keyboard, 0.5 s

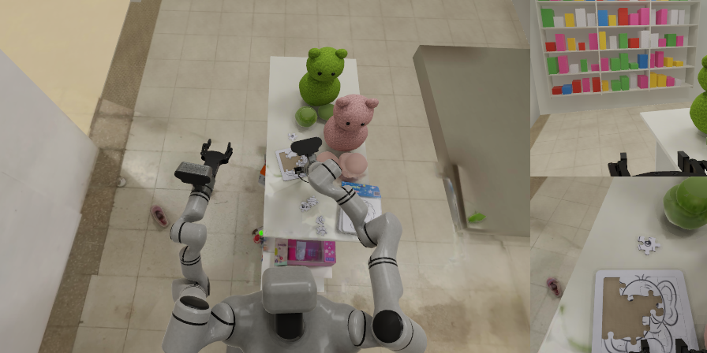R 144 1072 506, -8 88 46, 97 -5 25, 33. L -152 909 512, 17 26 95, 98 2 -18, 62. Camera 1119, 0 92 40, 100 0 0

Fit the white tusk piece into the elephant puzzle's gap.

R> d5 r2 s15 x1
